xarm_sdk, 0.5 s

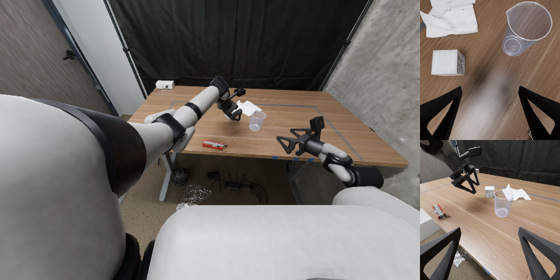R 471 -267 128, 83 52 -21, 53 -85 -1, 89. L 663 -71 95, 28 -50 -82, -87 -50 0, 89. Base. Camera 63 58 513, 70 -1 -72, 0 -100 1
right.set_servo_cartesian([471.1, -267.4, 128.5, -176.9, -77.7, 29.0])
right.set_gripper_position(842)
left.set_servo_cartesian([663.3, -71.0, 95.2, 180.0, -34.9, -60.2])
left.set_gripper_position(842)
base.move(0.0, 0.0, 0.0)

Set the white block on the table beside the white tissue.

right.set_servo_cartesian([471.1, -267.5, 128.3, -176.9, -77.8, 29.1])
left.set_servo_cartesian([663.1, -71.1, 95.0, 180.0, -34.8, -60.0])
left.set_gripper_position(841)
base.move(23.8, 2.5, 0.0)
